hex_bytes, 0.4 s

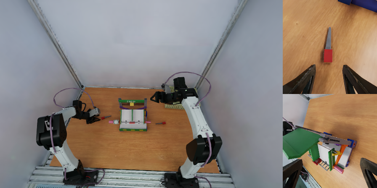R 101 614 452, -67 67 33, 74 61 28, 91. L -345 854 451, 60 76 25, 39 0 -92, 44. Camera 895, 0 77 63, 100 0 0

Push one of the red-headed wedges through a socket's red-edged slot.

8008008008008008000007FB7FC805800800800857
